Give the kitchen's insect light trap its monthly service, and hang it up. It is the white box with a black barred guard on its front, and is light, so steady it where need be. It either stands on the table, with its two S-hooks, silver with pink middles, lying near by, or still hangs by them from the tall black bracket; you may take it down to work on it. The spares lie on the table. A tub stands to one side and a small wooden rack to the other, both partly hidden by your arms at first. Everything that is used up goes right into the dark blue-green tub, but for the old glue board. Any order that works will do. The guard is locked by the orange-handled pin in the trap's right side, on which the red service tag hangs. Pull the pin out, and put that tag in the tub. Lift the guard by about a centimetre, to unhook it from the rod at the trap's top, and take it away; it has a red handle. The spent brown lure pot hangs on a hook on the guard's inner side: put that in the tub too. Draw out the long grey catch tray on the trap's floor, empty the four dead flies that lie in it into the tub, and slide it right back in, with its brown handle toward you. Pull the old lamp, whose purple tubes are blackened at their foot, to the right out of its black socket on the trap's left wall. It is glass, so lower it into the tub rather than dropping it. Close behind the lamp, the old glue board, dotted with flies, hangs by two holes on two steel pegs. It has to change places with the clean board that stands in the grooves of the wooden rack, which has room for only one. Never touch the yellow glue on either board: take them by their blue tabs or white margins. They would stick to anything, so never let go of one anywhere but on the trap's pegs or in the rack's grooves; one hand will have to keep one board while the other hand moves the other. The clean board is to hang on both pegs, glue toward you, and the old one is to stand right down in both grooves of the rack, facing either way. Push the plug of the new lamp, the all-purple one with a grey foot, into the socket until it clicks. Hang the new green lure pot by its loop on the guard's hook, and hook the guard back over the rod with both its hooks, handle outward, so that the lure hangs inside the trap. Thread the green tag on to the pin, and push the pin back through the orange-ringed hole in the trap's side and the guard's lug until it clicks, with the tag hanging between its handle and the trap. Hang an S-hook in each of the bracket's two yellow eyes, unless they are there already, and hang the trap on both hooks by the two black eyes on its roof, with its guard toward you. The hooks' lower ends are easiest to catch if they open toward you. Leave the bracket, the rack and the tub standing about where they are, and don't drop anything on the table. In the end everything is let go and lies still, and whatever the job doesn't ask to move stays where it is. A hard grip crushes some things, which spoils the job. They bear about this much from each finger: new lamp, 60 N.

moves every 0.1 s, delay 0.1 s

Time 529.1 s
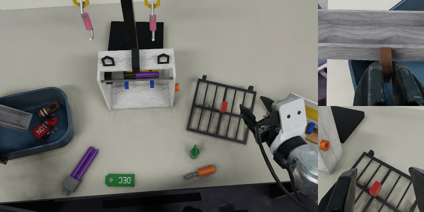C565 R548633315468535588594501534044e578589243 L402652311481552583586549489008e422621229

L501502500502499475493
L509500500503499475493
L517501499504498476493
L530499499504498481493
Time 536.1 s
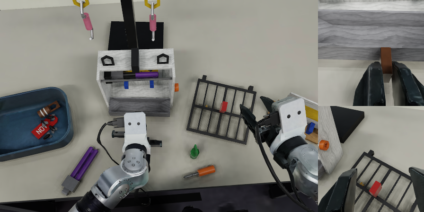C565 R548633315468535588594501534044e578589243 L486672322502552586600499498008e455650251

L498500509501495501493
L497500506501496501493
L496499504
L496498503
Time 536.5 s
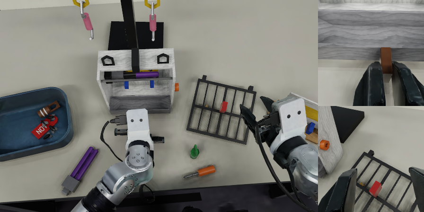C565 R548633315468535588594501534044e578589243 L487672324498552585600499502008e458650252

L497498503
L497498503
L497498503
L497498502
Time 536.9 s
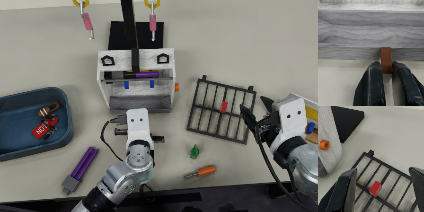C565 R548633315468535588594501534044e578589243 L486672324498552585600500503008e458650252

L498499501
L498499501
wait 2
L500501510
L502502519500498500493
L502505525
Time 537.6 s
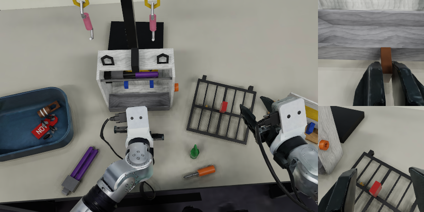C565 R548633315468535588594501534044e578589243 L486671326497551586600500504008e458650254

L501507524
L500507519
L500506514
L500505507
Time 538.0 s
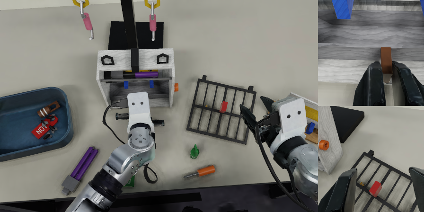C565 R548633315468535588594501534044e578589243 L486673335495551586600500506008e462647260

L500503503
L502501500500501500523
L502500500500501500523
L502500500500501500516
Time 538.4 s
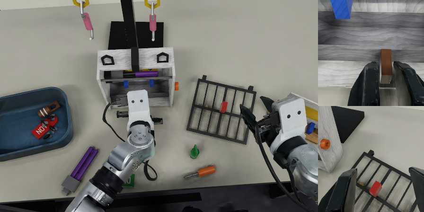C565 R548633315468535588594501534044e578589243 L486673336495551586600500506020e462647261

hold
hold
hold
hold
R486498504502501500500 L501493487500500500513
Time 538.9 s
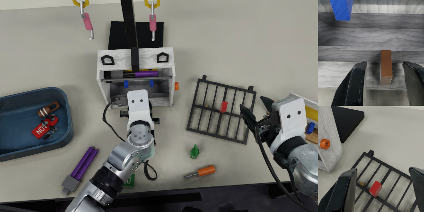C565 R548633315468535588594501534044e578589243 L486673336495551586600500506029e462647260

R472496509503502500500 L501485474500501501513
R462495510504501500500 L504480467501502500507
R460494509505502501500 L502484477504504503500
R460494508506504501500 L500489486507507507500
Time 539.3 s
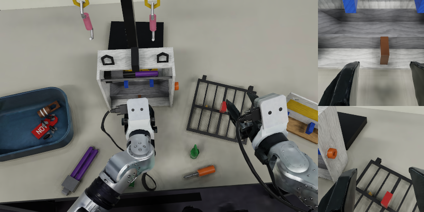C565 R540633318472532590595501530044e579594249 L486669328495550587600502504041e459649256

R461493507506504501500 L500492492507508508500
R462493507506505501500 L498494494508507510500
R461494507505506501500 L498495495508506510500
R463494507505506501500 L499497495508506510500
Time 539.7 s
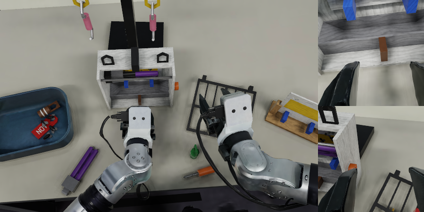C565 R525632321476528593597501524044e576604262 L486666326498542591599512496041e455649254

R466493510505507500500 L498497496508506510500
R465493512504508500500 L498497495508506511500
R465493512504507500500 L498497496508506510500
R467493513503507500500 L498497496508505510500
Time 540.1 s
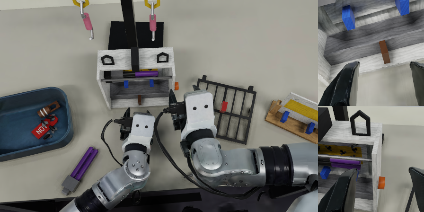C565 R511632323483525595599502517044e564614276 L486665324501534594596525490041e452648253

R466493514503507499500 L498497496508505511500
R466492514503506499500 L497498496507505511500
R465493514502506499500 L497499497507505512500
R465493515502507500500 L497498497508505512500
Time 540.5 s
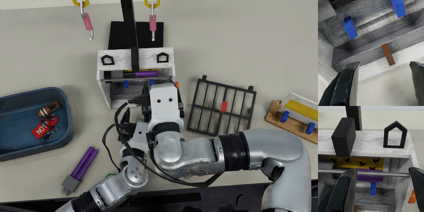C565 R500631328492523597600500509044e548618283 L485664323503525597591539487041e449647253

R465493514502506500500e455506506 L498497498507505511500
R478493509502504500500 L496497498508505513500
R491490505503502500500 L496496498509506515500
R495490501503499501500 L496496499510507518500
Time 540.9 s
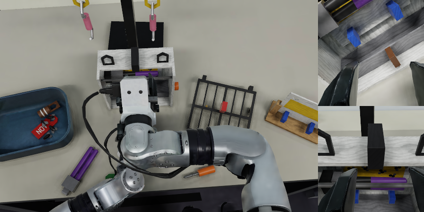C565 R490631331499524597600499502044e536620285 L485662323507517598583553485041e446646253

R494492499502498501500 L496496499511507518500
R493493498502498501500 L496496499510506518500
R493493498502498501500 L496496499510506518500
R495494499 L496495501510506519500
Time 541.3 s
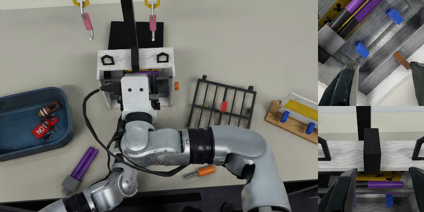C565 R491631332499523597600499501044e536620285 L485661322513508599568572485041e443644254

R496495499 L495495501509506520500
R497497499 L495495502509506520500
R498498499 L495495502508506520500
L495493503508506519500
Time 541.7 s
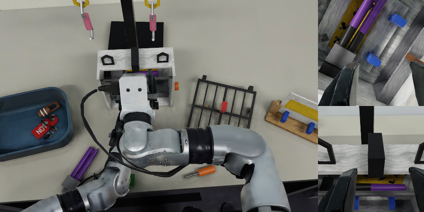C565 R490629332498521598600499502044e536620285 L484658323521501598548587489041e440640256

L493493504508505520500
L495491504508506519500
Re500506498 L495490505507506520500
Re499507497 L494489507507506520500
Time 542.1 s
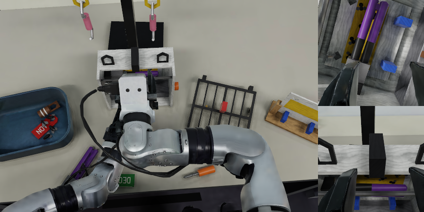C565 R490629332498521598600499502044e536620285 L484656324530498595526596494041e438636259

L494488508506505520500
L497492511504503514500
L500495512503501507500
L500498513502500503500
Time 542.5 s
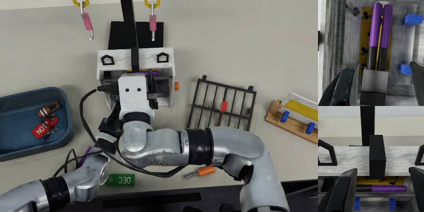C565 R490629332498521598600499502044e535621285 L484652327537500593505600498041e435631262

L499498512
L499497511501499502500
L499497510
Re499507497 L498497511501499502500
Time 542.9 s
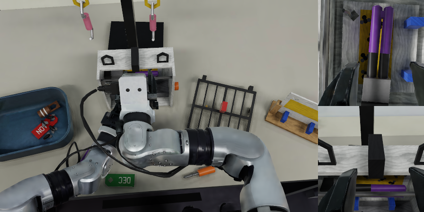C565 R490629332499521598600499502044e535622284 L485652330538500593503600499041e437631264

Re499508496 L498497511
L497497508
R500498501 L496498505
L495498504
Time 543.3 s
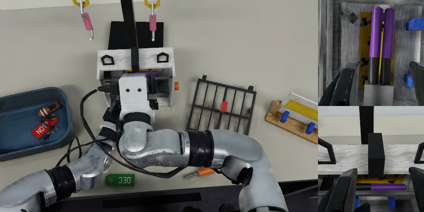C565 R490629331499521598600499501044e535623284 L486652332539501592502600499041e438631265

L495497504
L496497503
L496497503
L496497503
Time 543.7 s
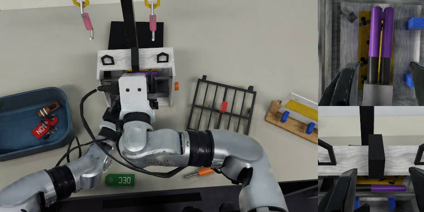C565 R490629332499521598600499502044e535623284 L486652332538501592501600499041e438631265

L497498503
L498499502
hold
hold
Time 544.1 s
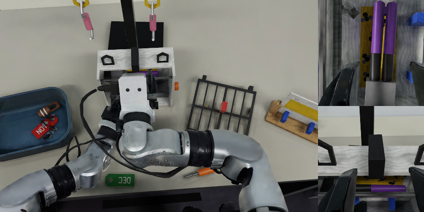C565 R490629332499521598600499502044e535624284 L485652333537500593501600500041e439631265

hold
R497505514 L504500513501500501500
R495508526499499502500 L508500524
R497507525 L505501523
R498502521 L501502519
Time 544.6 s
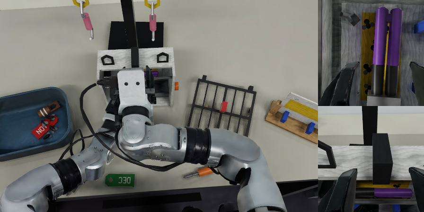C565 R489632336498523597600500502044e534624284 L487651338538499592501600501041e442631268

R497501518 L502501517
R499499513 L502500512
R500498507 L499501506
R499496502501500500460 L498500502499500500470
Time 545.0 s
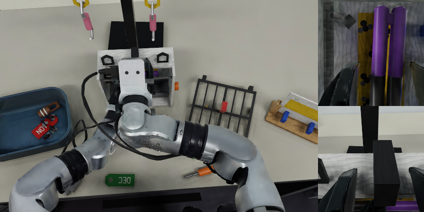C565 R488634342498523597600501502044e533623284 L488651342538499592500600502041e445631270

R499496501501500500460 L499499501499500500470
R499496500501500500472 L499499501499500500483
R499496500501500500486 L499499501500499500487
R499496500501500500486 L500499501500499500487
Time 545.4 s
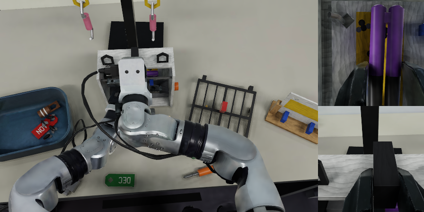C565 R488633342498523597600501502016e532623284 L488652343538500592500600501026e445631270

R499496500501500501486 L500499501500500500487
R499497500
R499497500
R499499500
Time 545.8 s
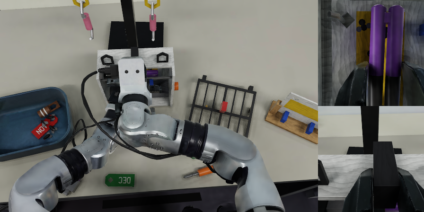C565 R488633342498523597600501502016e532623284 L488651343538500593500600500026e445631270

R499500500
L505501500
L511501500
L514501500
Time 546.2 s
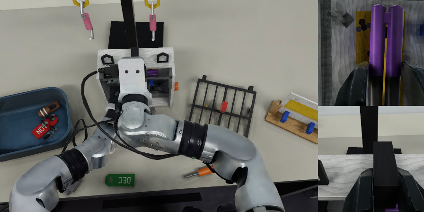C565 R488633342499523597600501501016e532623284 L488651343537500593500600501026e445631271

Re499506497 L512500499
R498500500e499506497 L513500498
R498499500 L515500497
R497500499 L516500497
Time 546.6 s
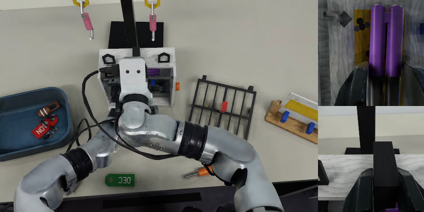C565 R489633342499522597600501500016e532624283 L489652344534500594499600500026e447632271

R498500499 L518499497500503498490
R498500499 L519499496500503498490
R504500501 L509500499
R504501501 L505500499
